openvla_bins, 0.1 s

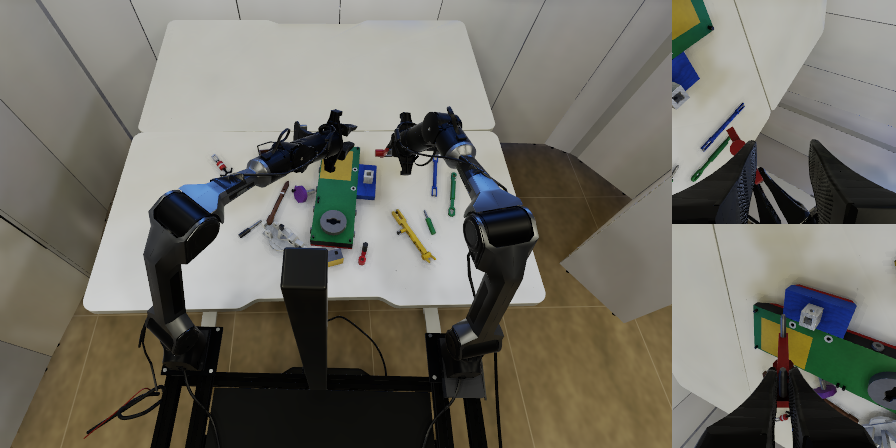R 143 -186 979, -30 2 95, 0 100 -2, 6. L 34 -215 952, 59 -36 72, 12 -85 -52, 35. Camera 968, 2 -50 -87

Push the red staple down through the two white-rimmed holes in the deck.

128 128 128 128 128 127 0 135 135 131 113 135 125 91
